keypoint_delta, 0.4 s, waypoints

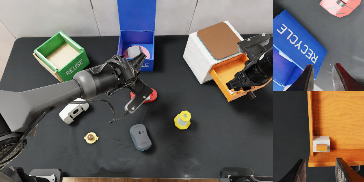R 301 548 289, -5 99 13, 92 0 39, 31. L -46 577 343, 2 87 49, -69 36 -62, 20. Camera 718, -3 90 44, 100 3 0

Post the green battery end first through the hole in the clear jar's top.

R500500500496500498504500501 L564524478470494500481518473
